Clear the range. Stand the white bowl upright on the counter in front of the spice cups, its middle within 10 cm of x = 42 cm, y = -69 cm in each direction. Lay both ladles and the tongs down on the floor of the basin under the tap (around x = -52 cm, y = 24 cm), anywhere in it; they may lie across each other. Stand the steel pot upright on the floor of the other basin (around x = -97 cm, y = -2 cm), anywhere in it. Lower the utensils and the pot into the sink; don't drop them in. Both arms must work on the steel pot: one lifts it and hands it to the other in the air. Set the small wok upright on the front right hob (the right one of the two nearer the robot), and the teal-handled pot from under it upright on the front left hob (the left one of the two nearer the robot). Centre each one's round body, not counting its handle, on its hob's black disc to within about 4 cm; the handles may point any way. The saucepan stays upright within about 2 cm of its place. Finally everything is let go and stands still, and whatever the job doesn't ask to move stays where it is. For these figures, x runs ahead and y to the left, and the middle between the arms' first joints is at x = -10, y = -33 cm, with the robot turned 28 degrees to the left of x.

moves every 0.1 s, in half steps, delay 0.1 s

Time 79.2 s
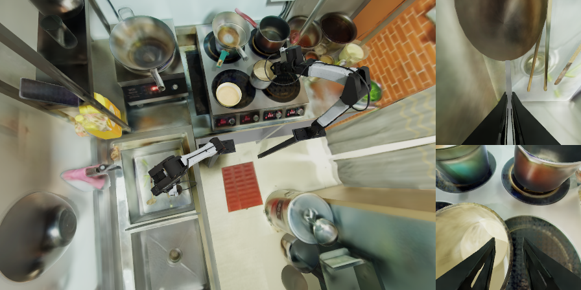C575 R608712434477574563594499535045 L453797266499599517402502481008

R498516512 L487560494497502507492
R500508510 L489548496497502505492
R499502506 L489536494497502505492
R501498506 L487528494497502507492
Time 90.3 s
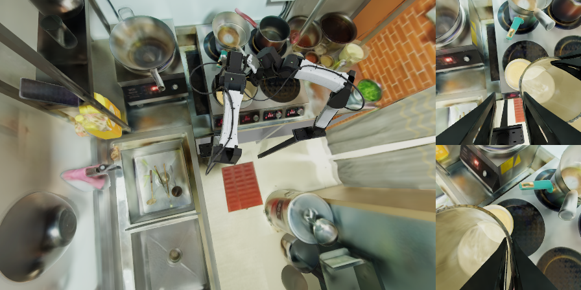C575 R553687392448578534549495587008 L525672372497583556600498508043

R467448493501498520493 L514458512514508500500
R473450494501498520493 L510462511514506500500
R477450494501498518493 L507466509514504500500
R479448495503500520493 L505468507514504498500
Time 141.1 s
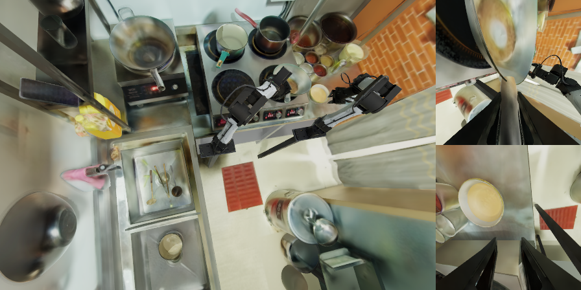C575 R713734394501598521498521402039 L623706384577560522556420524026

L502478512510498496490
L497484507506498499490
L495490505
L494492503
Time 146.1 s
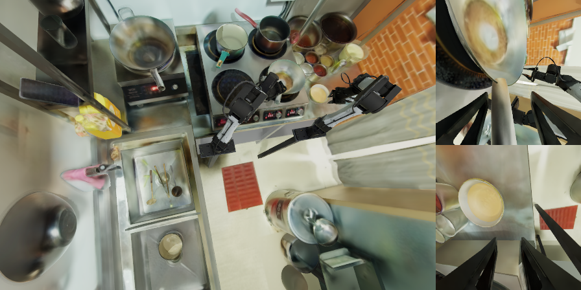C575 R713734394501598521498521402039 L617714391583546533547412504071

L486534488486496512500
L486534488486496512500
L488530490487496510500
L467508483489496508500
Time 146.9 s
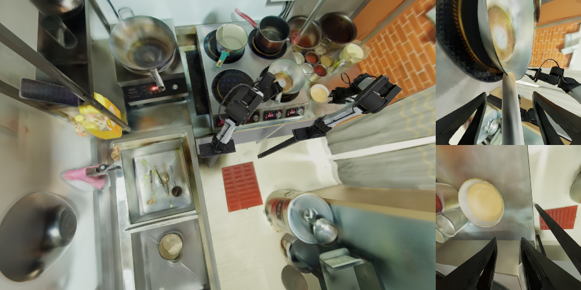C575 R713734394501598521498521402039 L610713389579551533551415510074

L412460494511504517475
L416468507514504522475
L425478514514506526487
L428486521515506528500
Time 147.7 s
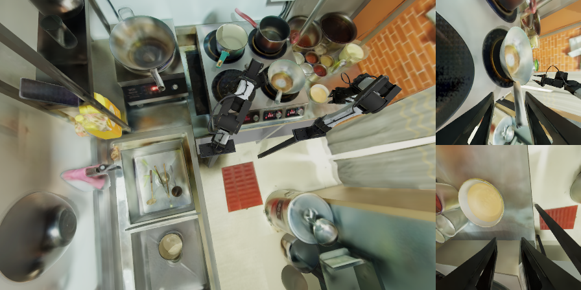C575 R713734394501598521498521402039 L584702398567559544566425500050

L421494537519504531500
L419496539519504531500
L417502541517504532500
L419506541515504532500
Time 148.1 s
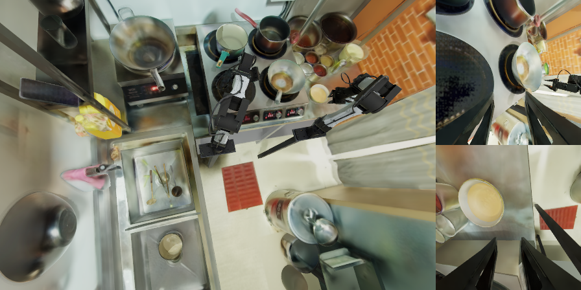C575 R713734394501598521498521402039 L570699406557564552577437493050

L446512529510504525500
L448518529506506525500
L442520531506506527500
L424516542509504531500
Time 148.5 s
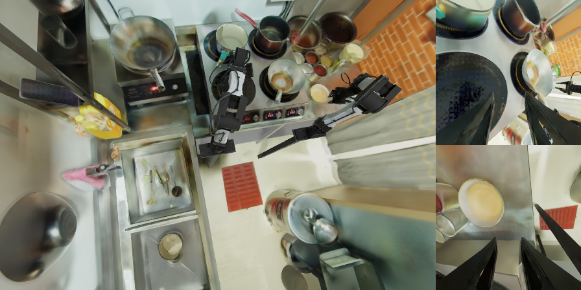C575 R713734394501598521498521402039 L562699411551566555583445489050

L416514546509504531500
L418514545507506533500
L420514545505508534500
L448516529502508524500
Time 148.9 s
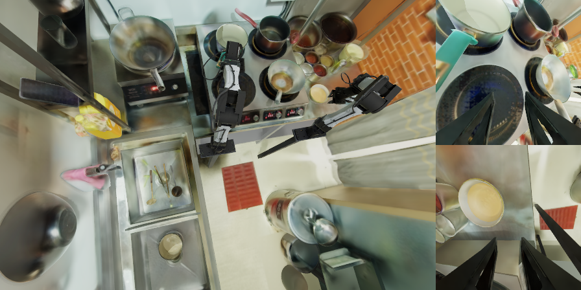C575 R713734394501598521498521402039 L548698419541569559590458487050

L446518527500508524500
L442520527498508527500
L425518540499508531500
L416520544499508533500
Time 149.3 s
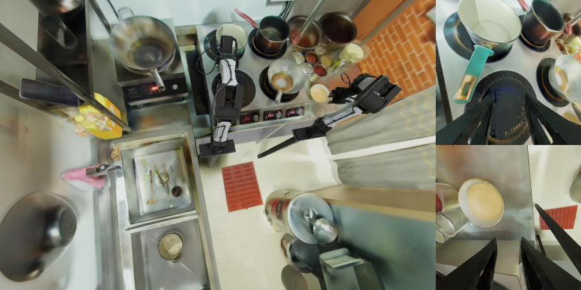C575 R713734394501598521498521402039 L537698426532573561594471484050

L417522541499510533500
L419526539497510533500
L421530537495512533500
L421534539495512533500
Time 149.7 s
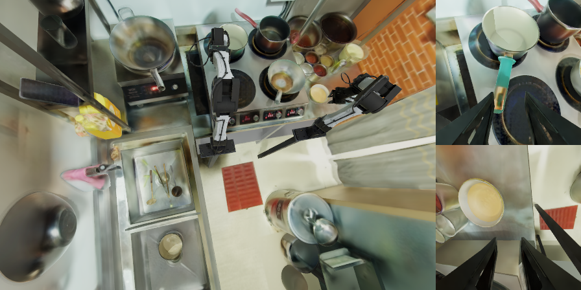C575 R713734394501598521498521402039 L524698434522575562597486482050

L425536536495514531500
L445534523494512523500
L456536517493512519500
L466536514493510517500
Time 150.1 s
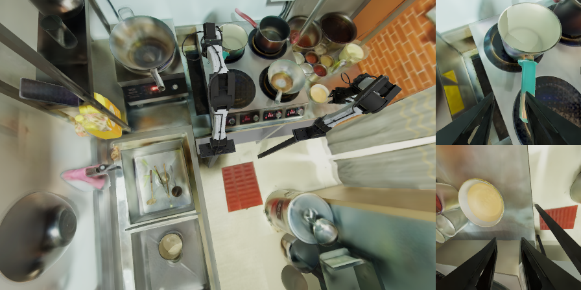C575 R713734394501598521498521402039 L515700439515578561598498478050

L468536515492510515500
L468538513492508513500
L471536511494506511500
L477532508493506509500
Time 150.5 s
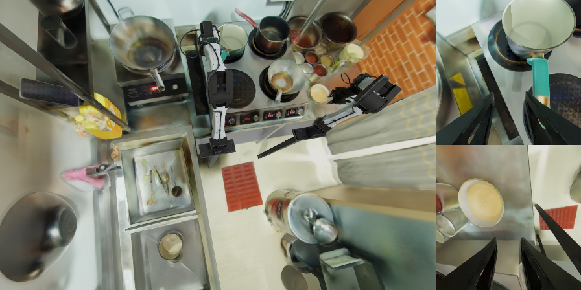C575 R713734394501598521498521402039 L510703442512579560597505474050

L481530507493506507500
L481528509495506507500
L481528509495504505500
L481530507493504505500
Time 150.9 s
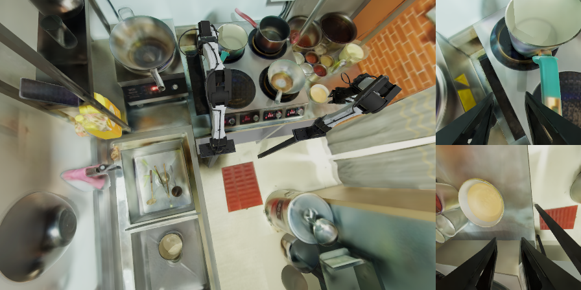C575 R713734394501598521498521402039 L508704443510580559596508472050

L487526506494502503500
L492524501494502503500
L496524499494502501500
L496524499494502501500
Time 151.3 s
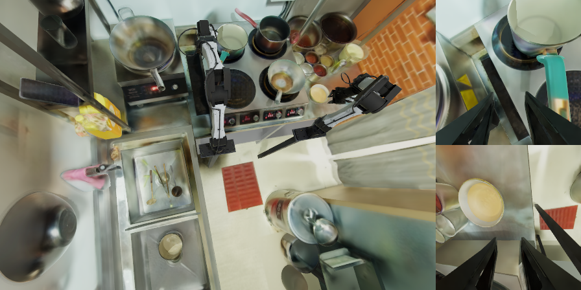C575 R713734394501598521498521402039 L506705444509580559595510471050

L498524498
L498522498
L498520498
L498514498
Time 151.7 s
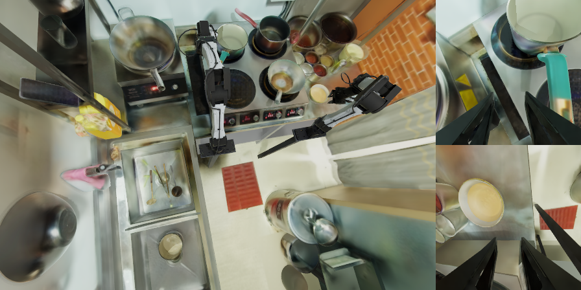C575 R713734394501598521498521402039 L506706444509581558595510470050

L498504500
L498498500
hold
hold
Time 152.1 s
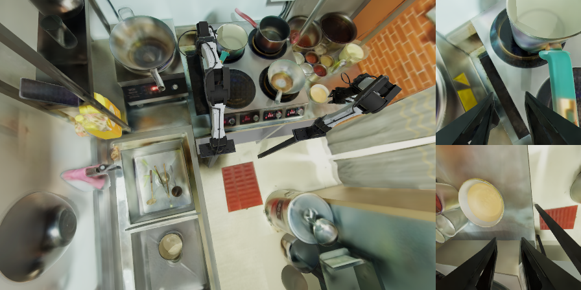C575 R713734394501598521498521402039 L506708444509582557595510470050

hold
L532474499501500494524
L566448496500500490524
L592452496500502488513
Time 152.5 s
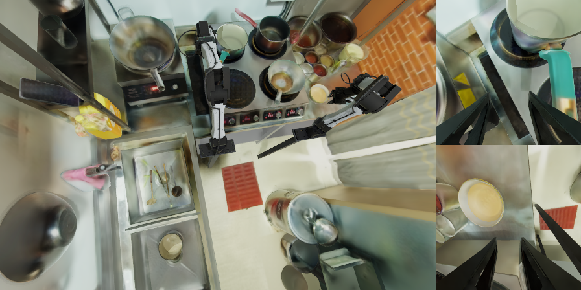C575 R713734394501598521498521402039 L506707444509582556595509471067

L612464494502504488500
L610480489500506488500
L590500490502502488500
L568514495502498488500
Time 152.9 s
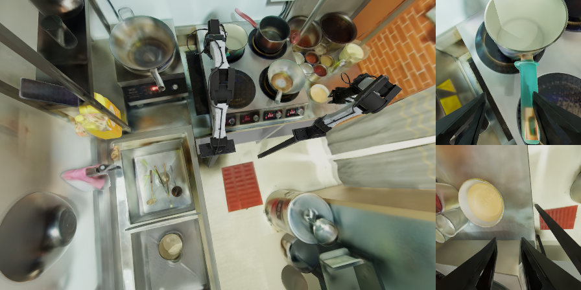C575 R713734394501598521498521402039 L521706444515583554594504467074

L557518499504496489500
L545512513509498493500
L536512521509498494500
L526514524508498497500
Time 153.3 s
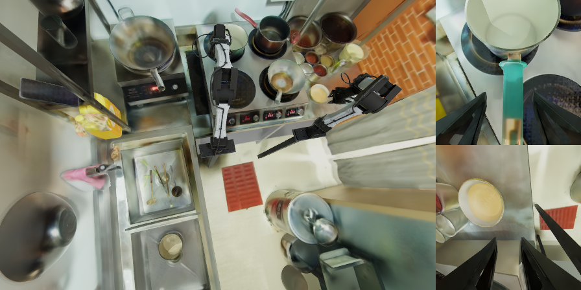C575 R713734394501598521498521402039 L528710444518583553595500467074

L521518519
L519526515
L519522515
L519516517
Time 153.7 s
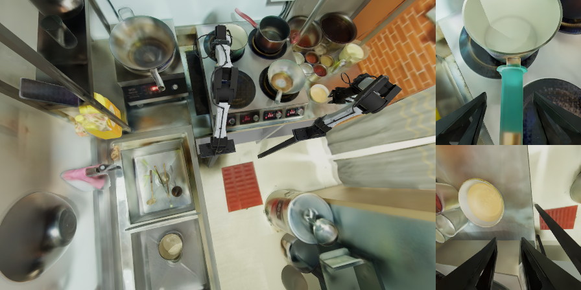C575 R713734394501598521498521402039 L529713446518582554595500468074

L519514517
L519512519
L520508521
L517502518506500497500
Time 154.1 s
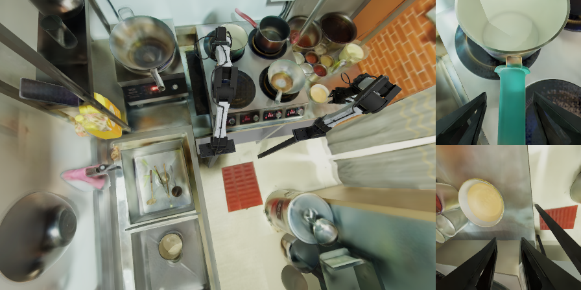C575 R713734394501598521498521402039 L529716447518582554595500468074

L516496514506500497500
L516494512
L516494510
L516494510
L516494510
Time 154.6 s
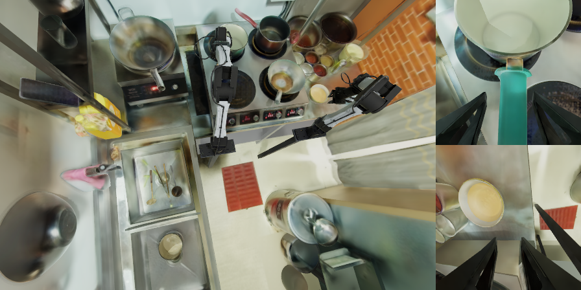C575 R713734394501598521498521402039 L530717448518582554595500468074

L515496508
L513498506
L507500503
hold
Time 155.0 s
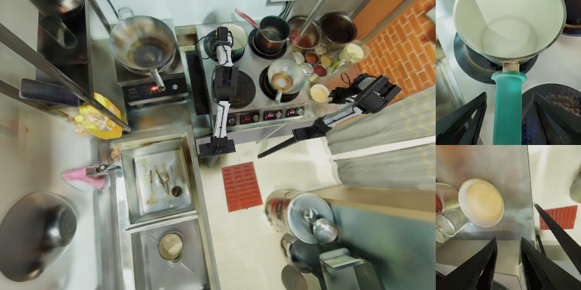C575 R713734394501598521498521402039 L532716449519581556595500468074

hold
hold
hold
L498502498500500500460
L498502498500500500460
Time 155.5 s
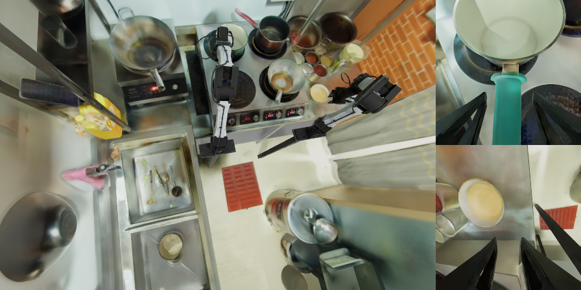C575 R713734394501598521498521402039 L532716449519581556595500468055

L498502498500500500460
L498502498500500500460
L500502498500500500461
L500502498500500500461
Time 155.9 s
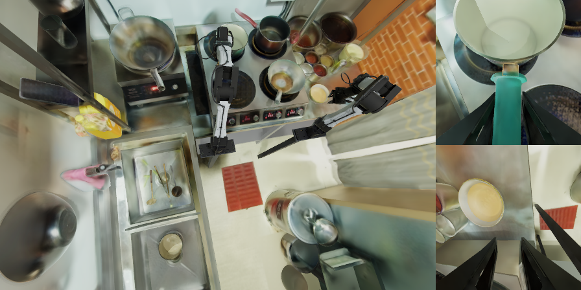C575 R713734394501598521498521402039 L532716449519581556595500468040

L500474498
L499444496
L499416496
L500392498
L501376494
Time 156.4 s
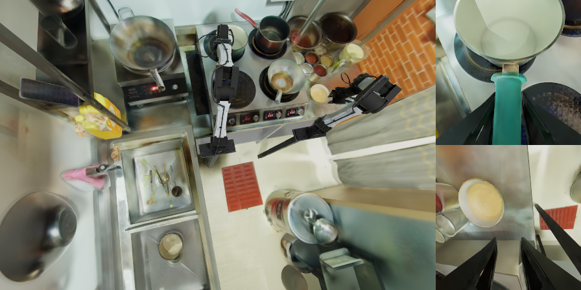C575 R713734394501598521498521402039 L532712447519583552595498468040

L501364492510500500490
L505386465512500500490
L504404439514500500490
L506416422514500500490
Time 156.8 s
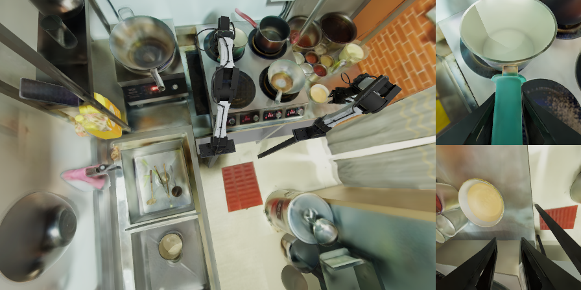C575 R713734394501598521498521402039 L531705445518585550595498469040

L509420416516500499490
L512426421520498499490
L514434425522498499490
L517438426522498499490
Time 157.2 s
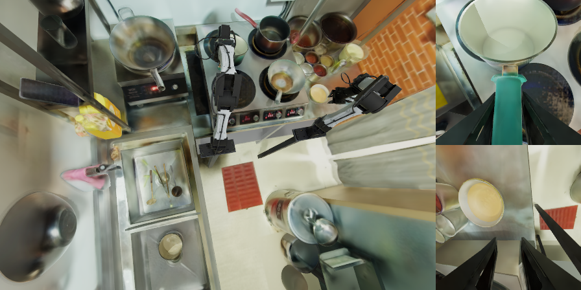C575 R713734394501598521498521402039 L531704429518586547595497470039

L515440429524500498490
L515442431524500498490
L513444431524500498490
L513446431522500499490
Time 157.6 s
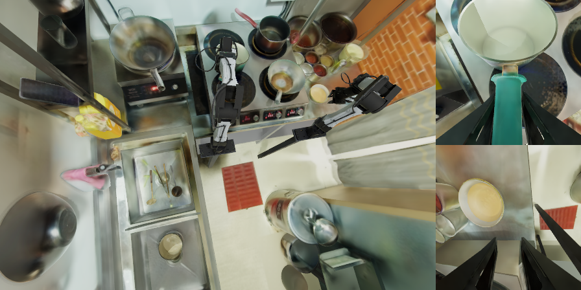C575 R713734394501598521498521402039 L533705414517586548595497470039

L513448431522500499490
L513452431522502499490
L513456429522502499490
L513458429520502497490
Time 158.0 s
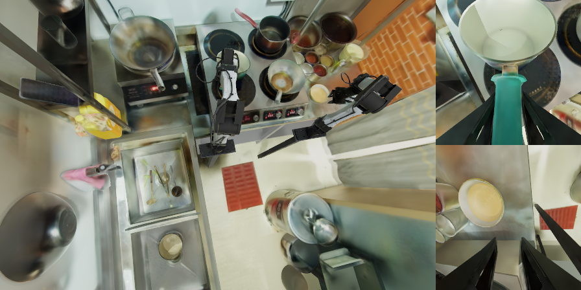C575 R713734394501598521498521402039 L534705399517586549595498470039

L513460429520502497490
L513464427518504499490
L511468429516504499490
L510470450514502500490
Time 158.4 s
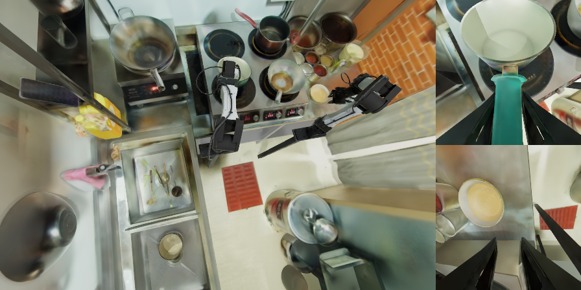C575 R713734394501598521498521402039 L535705386518584551595498469039

L508474460512502498490
L507474467514502498490
L507476467512502498490
L507476467512502498490
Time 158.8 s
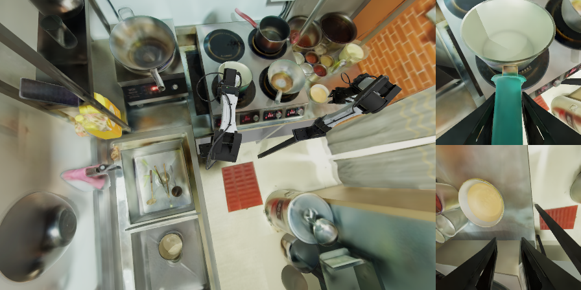C575 R713734394501598521498521402039 L536705377518584552595498469039

L508476474512502498490
L507476481512500498490
L505476483512500498490
L506476485512502498490
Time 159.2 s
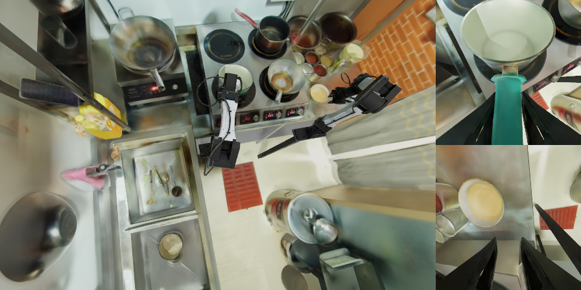C575 R713734394501598521498521402039 L536705373519583552595498468039

L504478485512502500490
L506478485510502500490
L505476491510502498490
L504476497510502498490
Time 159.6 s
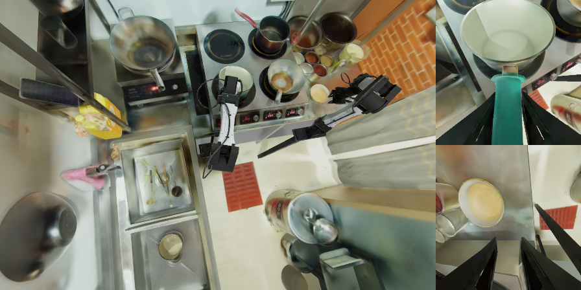C575 R713734394501598521498521402039 L537705370519583552595499468039

L504478501510502498490
L504478501512500498490
L504478501510500498490
L504478501512502498490
L503478506510502498490
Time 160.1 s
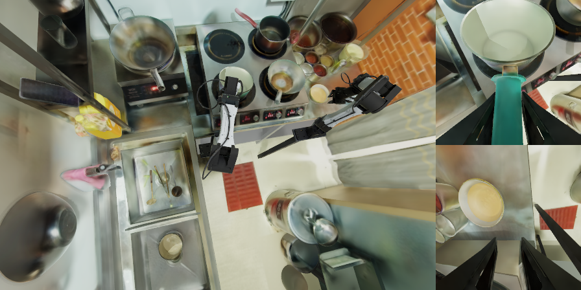C575 R713734394501598521498521402039 L537705369519583552595499468039

L504478510512502498490
L504478514512500498490
L504480515512500498490
L503480518512500498490
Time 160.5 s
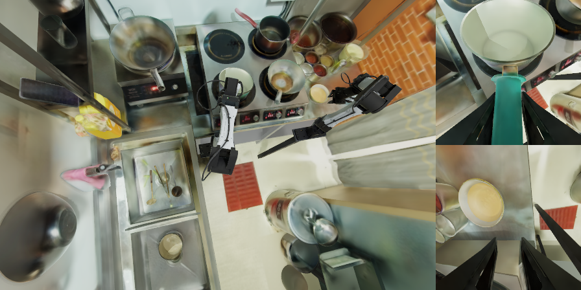C575 R713734394501598521498521402039 L537705368519584552595499468039

L503480518512500498490
L503482518512500498490
L503482518512500498490
L504494524523500494490
L506506527537500490490
L507516533548500486490
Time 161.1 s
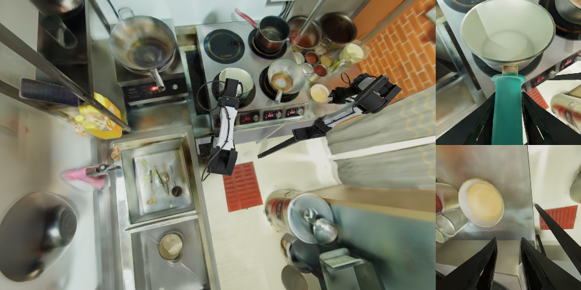C575 R713734394501598521498521402039 L537707367519581555595499468039

L510514539552500486490
L513496543544502487490
L511486543537500488490
L509478543529500489490
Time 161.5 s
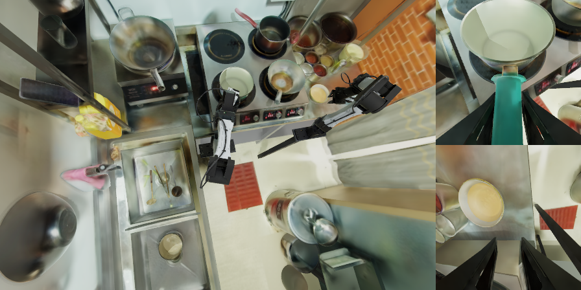C575 R713734394501598521498521402039 L537715367522572565594500467039

L506478540527500492490
L506478538525500492490
L505480534523500492490
L503484532521500495490
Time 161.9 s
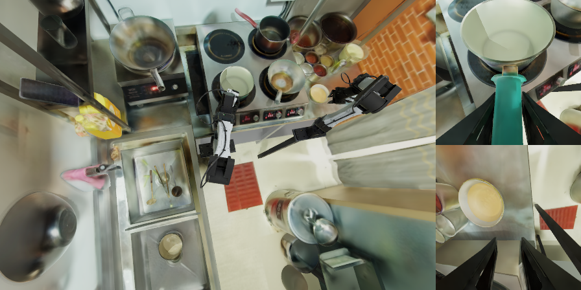C575 R713734394501598521498521402039 L538717369524569568594500467039

L503486530519500495490
L502488526515500496490
L502486524514500496490
L501484522512500496490
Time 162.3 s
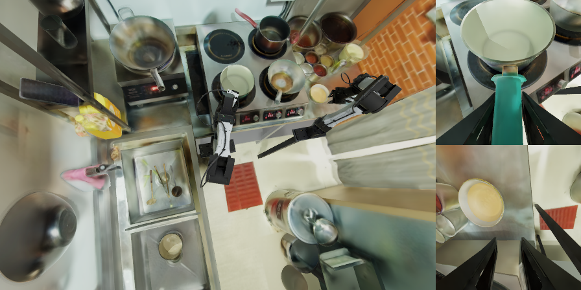C575 R713734394501598521498521402039 L538717370524567570594500467039

L501484522512500496490
L501484520512500496490
L501484520512500496490
L501484518512500496490
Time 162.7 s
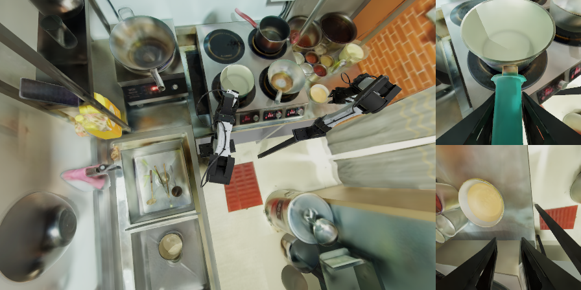C575 R713734394501598521498521402039 L538718370525566571594500467039

L501484516510500498490
L502482514510500498490
L502482514510500498490
L502482514508500499490
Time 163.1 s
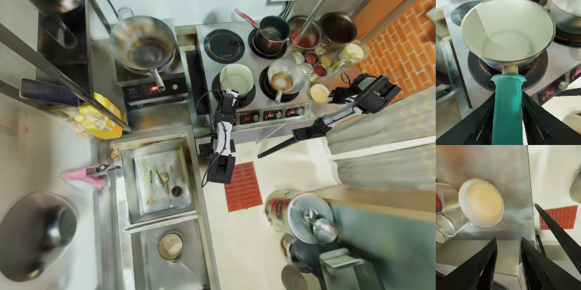C575 R713734394501598521498521402039 L538718371525566571595500468039

L502482514510500498490
L502482514510500498490
L502482512508500499490
L502482512508500499490
L502482512508500499490
L502482512508500499490
L502482512508500499490
L502482512508500499536
L502482512508500499536
L502486510506500499530
